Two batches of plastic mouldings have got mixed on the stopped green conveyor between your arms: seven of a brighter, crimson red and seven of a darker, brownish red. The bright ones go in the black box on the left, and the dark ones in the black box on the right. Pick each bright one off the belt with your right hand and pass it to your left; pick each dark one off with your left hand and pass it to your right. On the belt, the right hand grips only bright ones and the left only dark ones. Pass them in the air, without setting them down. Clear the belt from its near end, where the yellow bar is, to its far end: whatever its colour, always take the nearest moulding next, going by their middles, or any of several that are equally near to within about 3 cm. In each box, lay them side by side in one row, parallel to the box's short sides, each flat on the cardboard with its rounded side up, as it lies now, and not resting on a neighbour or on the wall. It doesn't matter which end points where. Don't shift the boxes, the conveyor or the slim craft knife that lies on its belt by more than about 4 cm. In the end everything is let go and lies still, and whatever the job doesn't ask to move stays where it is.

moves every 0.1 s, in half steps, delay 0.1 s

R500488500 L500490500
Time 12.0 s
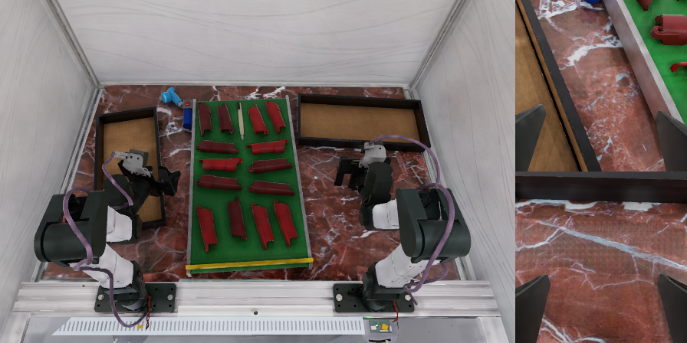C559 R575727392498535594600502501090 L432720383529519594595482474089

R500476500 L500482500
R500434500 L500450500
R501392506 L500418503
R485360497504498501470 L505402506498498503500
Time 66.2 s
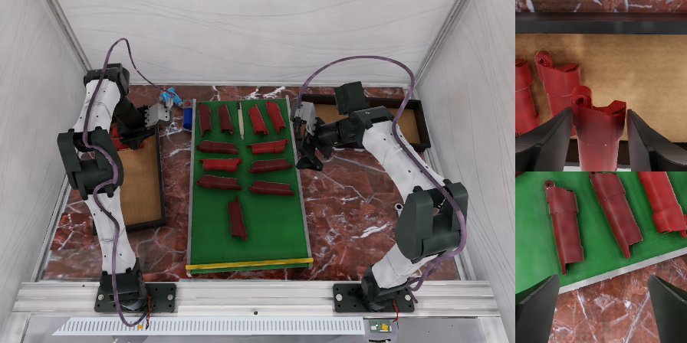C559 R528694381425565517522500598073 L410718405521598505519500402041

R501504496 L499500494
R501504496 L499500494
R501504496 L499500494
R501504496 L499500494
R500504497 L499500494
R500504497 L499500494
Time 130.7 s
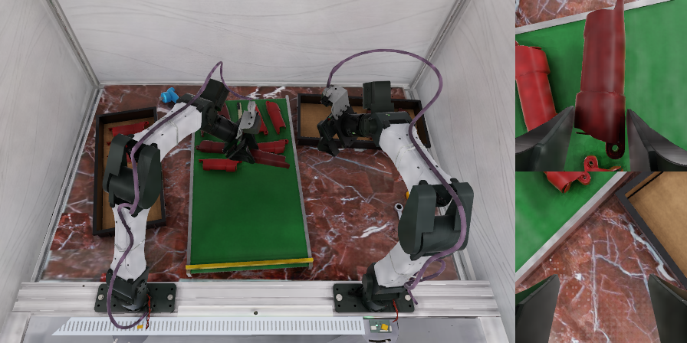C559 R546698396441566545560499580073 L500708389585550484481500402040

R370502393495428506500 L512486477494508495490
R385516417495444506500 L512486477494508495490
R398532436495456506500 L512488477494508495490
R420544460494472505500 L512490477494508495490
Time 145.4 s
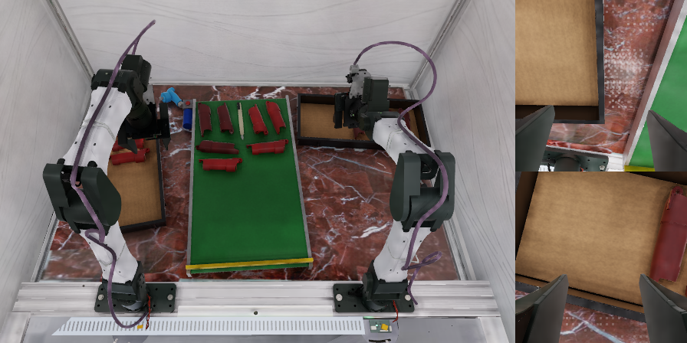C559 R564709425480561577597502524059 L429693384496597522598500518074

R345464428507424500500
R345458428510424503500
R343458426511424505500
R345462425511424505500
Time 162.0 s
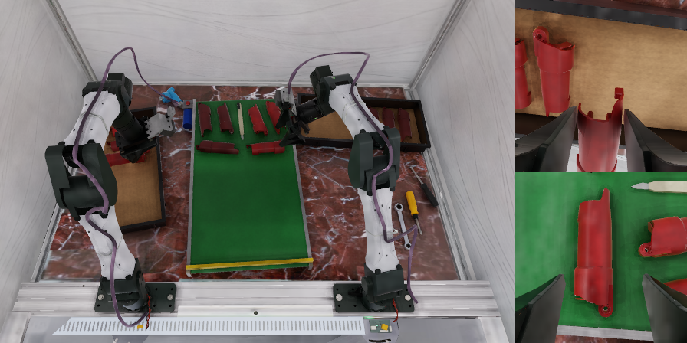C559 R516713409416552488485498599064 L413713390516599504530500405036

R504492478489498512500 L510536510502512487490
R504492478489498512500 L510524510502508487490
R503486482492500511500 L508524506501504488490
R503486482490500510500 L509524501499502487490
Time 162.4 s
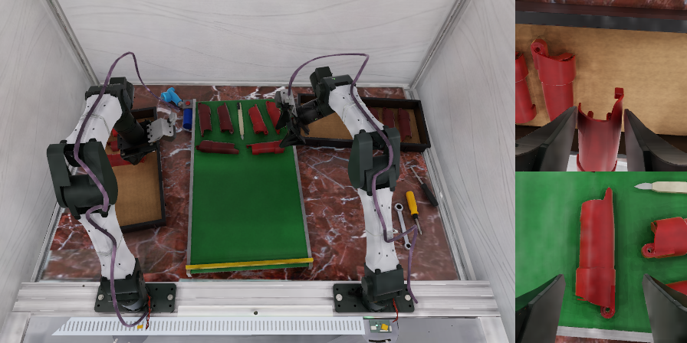C559 R516713409415552487484499599064 L413716391516599505524501403036

R503486482490500510500 L509524501499502487490
R503484482492500511500 L510522500497502488490
R503484482492500511500 L508522499497502488490
R503484482492500511500 L508522499497502488490
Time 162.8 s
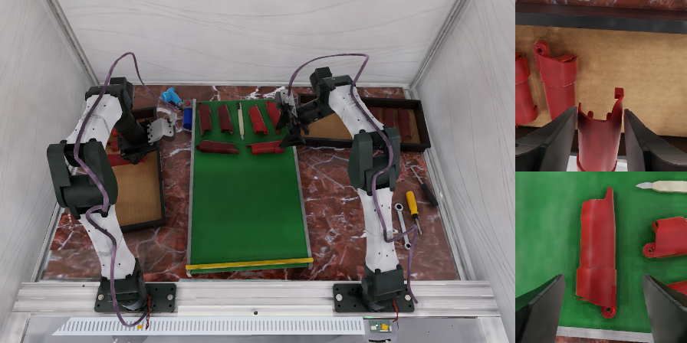C559 R516714409415552487484499599064 L413716391516599505524501403036

R503482485492500511500 L509522501499502487490
R503482485492500511500 L509522501499502487490
R502482487493500510500 L509522501499502487490
R502482487493500510500 L508522499497502488490
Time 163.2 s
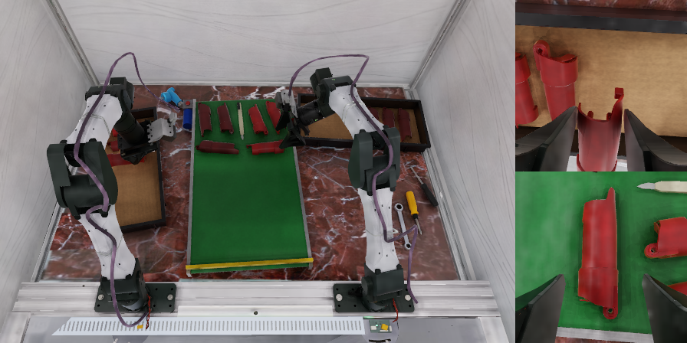C559 R516714408415551487484500599064 L413716391516599505524501403036

R502484487494500508500 L508522499497502488490
R502484487494500508500 L507520497497502490490
R502484487494500508500 L507518497497502490490
R502484487494500508500 L507516497497500490490
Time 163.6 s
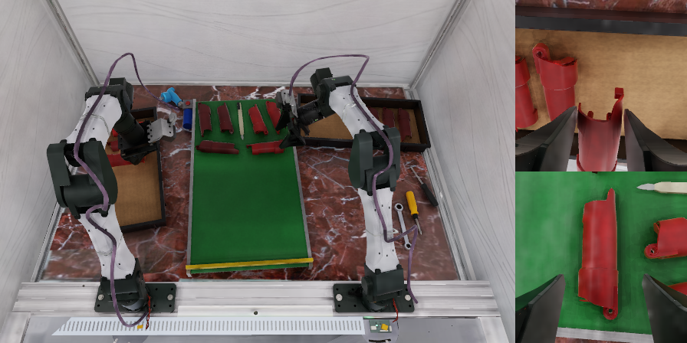C559 R516714408415551487484500599064 L414717391518598505523501403036

R502484487494500508500 L507516497497500490490
R502484487494500508500 L506516499499500492490
R502484487494500508500 L506516499499500492490
R504484488495500506500 L506516499499500492490
R503484492 L506514499499500492490
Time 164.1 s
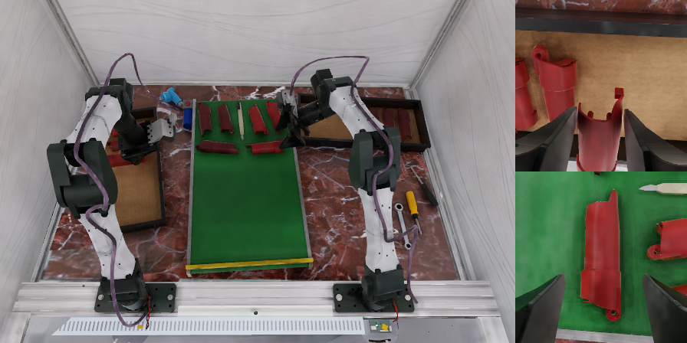C559 R516714408414549486484501599064 L414717391518598505523501403036

R502484494 L506514499499500492490
R501484496 L507514497496500492490
R501486496 L504512498497500493490
R500486497 L504512498497500493490
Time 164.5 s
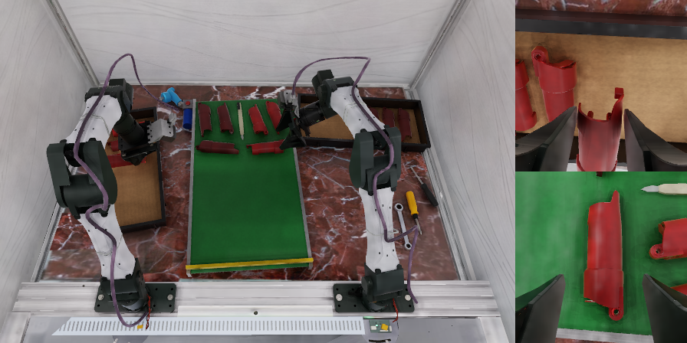C559 R516714407413548485485502599064 L414717391519598505523500403036

R500486497 L504510501
R500486497 L504510501
R500486497 L503510500
R500486497 L503510500
R501492498 L504518498498502496490
R503500500500500500500 L504526498498502499490
R504514498 L505544496
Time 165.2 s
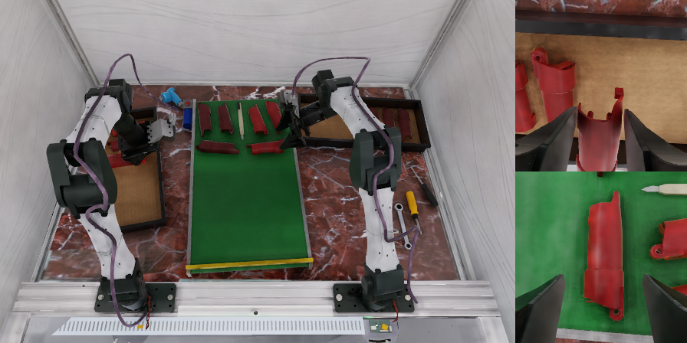C559 R516714407413547485485502599064 L414718391520598505523500403036

R503528500 L504554498
R503540500 L503560502
R501540506 L503562507
R499536509506500502500 L503558510
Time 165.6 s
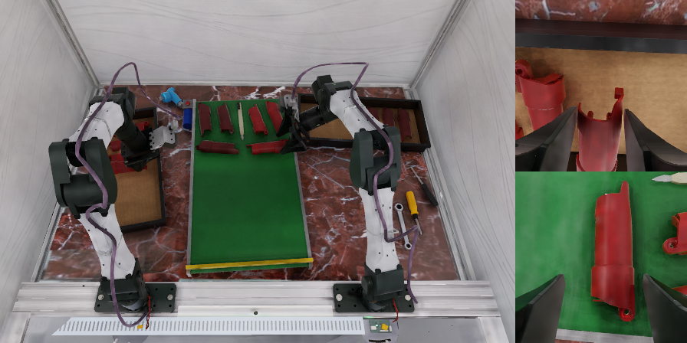C559 R516718405413547484485506599064 L414725389520598503523498403036

R499532512506500502500 L503550510
R499524512506500502500 L503536510
R499518512506500502500 L503528507
R499516509 L504520505
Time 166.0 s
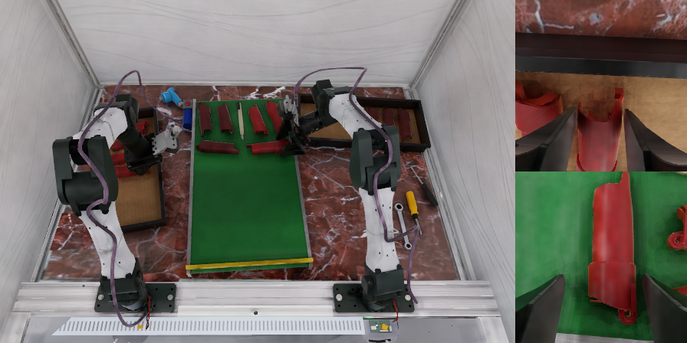C559 R516722406413547484485505599064 L414731390520598504523500403036

R500512507 L503516502
R500510507 L503514500
R499510504 L504512498
R499510504 L504512498
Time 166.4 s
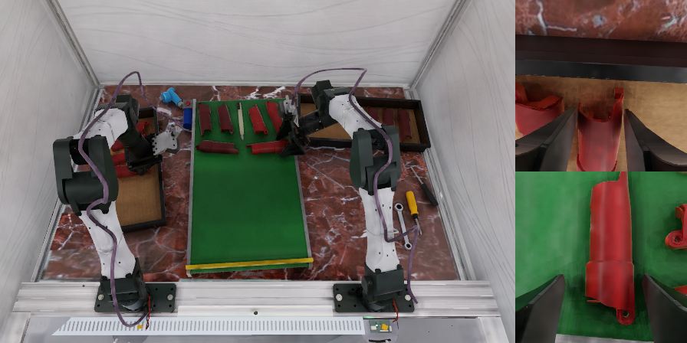C559 R516722406413547485485504599064 L414731390520598505523500403036

R499510504 L502512497
R499508504 L504512498
R499508504 L504512498
R499508504 L504512498
R499508504 L504512498
R499508504 L504512498
R499508504 L504510498
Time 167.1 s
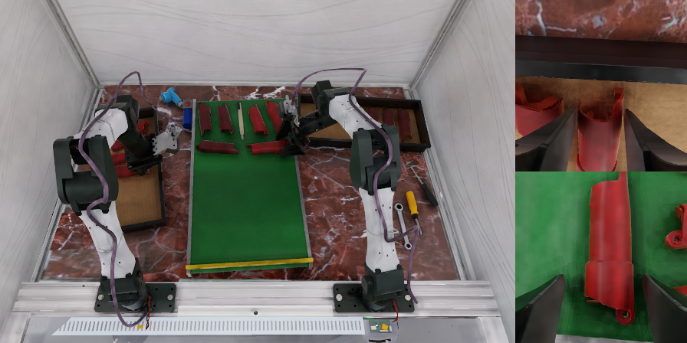C559 R516722406413547485485503599064 L414732390520598505523500403036

R500508503 L504506498
R500508503 L504502498
R502508501
R502508501
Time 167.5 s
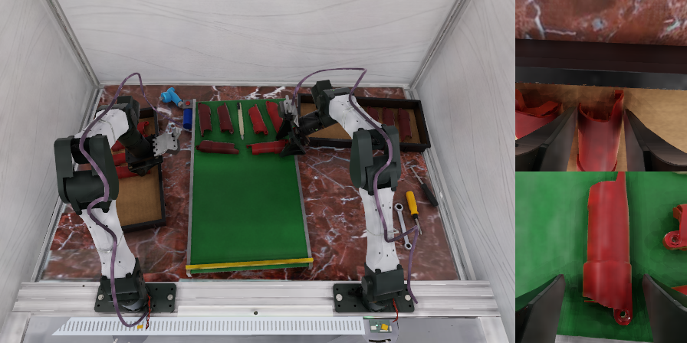C559 R516722406413547485485503599064 L414733391520598504523500403036

R500508500
R500508500
R500508500
R500508500
R500508500
R500508500
R500508500
R500508500
R500508500
R500508500498500499488
R500510500497500500488
R500508500497500500460 L501500498500500500514
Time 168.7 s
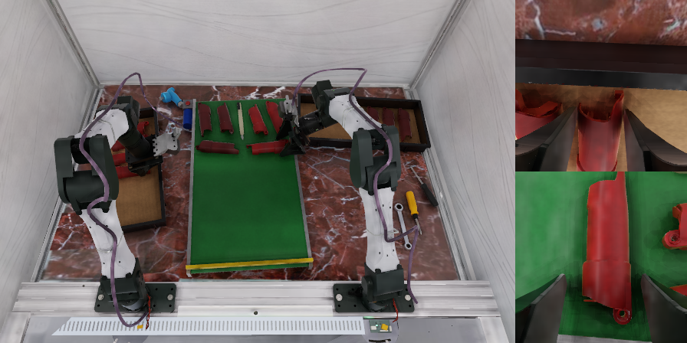C559 R516723407413547485485502599057 L414733391520598504523500403036

R500508500497500500463 L501500498500500500509
R500506500498500499472 L501500498500498500508
R500504500498500499477
R500504500498500499477
